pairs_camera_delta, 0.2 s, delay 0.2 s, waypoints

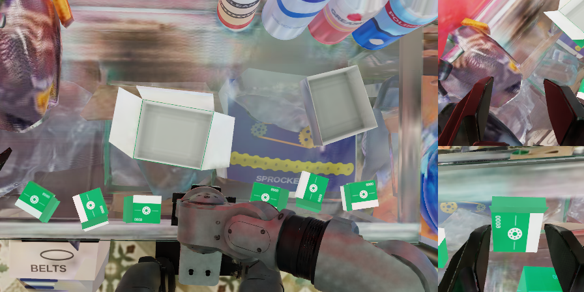R -22 81 686, -5 2 100, -99 -10 -4, 44. L -249 -9 529, 38 -51 77, 61 77 21, 45. Camera 699, 5 -1 -100

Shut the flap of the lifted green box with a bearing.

R: position x=+1 y=+0 z=-7 rotation rx=+0.1 ry=+0.2 rz=+0.4 grip=-17 | L: position x=+52 y=+33 z=+0 rotation rx=+4.6 ry=-7.4 rz=+17.4 grip=-1
